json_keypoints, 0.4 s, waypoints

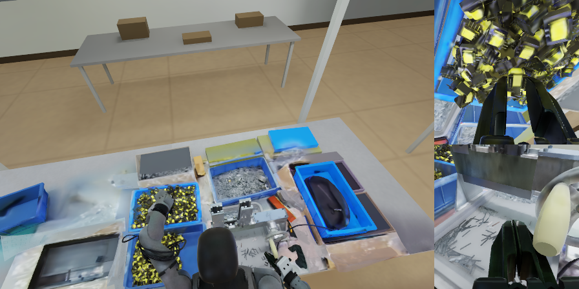R 118 -193 121, 82 53 -21, 55 -84 0, 0. L 370 222 152, 28 1 -96, 79 57 23, 18. Camera -120 5 1100, 67 -3 -74, -8 -100 -3
{"right": {"points": [19.3, -256.8, 145.9, 112.1, -184.3, 120.8, 123.0, -201.0, 120.8]}, "left": {"points": [337.1, 221.5, 266.9, 385.3, 233.0, 156.0, 355.6, 211.7, 147.3]}}

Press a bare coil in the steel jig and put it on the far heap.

{"right": {"points": [19.1, -257.4, 145.0, 112.1, -185.1, 120.1, 123.0, -201.9, 120.0]}, "left": {"points": [336.5, 228.7, 255.5, 387.1, 246.1, 145.4, 349.2, 218.8, 134.2]}}
